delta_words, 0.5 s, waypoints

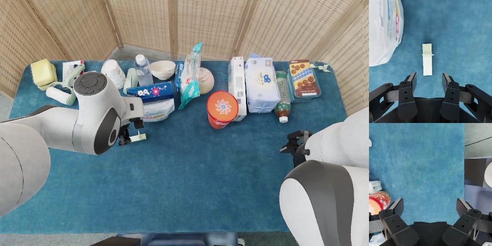R 256 524 87, -2 100 1, -9 1 -100, 85. L -188 733 247, 1 100 -1, 22 -1 -98, 42. Camera 828, 2 93 37, 100 -2 0

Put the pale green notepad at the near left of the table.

L right 2 down 74 away 5 ccw 1 open 1
